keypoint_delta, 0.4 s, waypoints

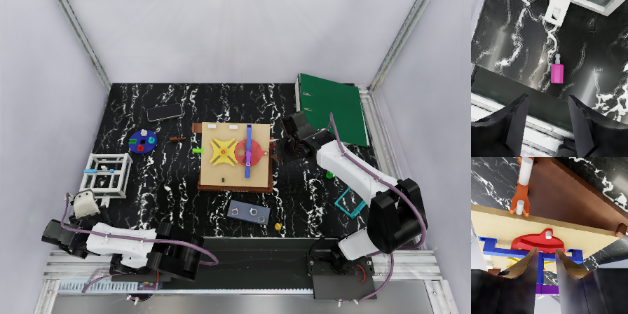R 122 815 506, -15 84 51, 30 53 -79, 20. L -435 906 277, -28 74 61, 93 5 37, 48. Camera 968, -1 86 51, 100 1 0

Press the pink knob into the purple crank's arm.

R500500500499498503501502496 L501506502513490512503494515
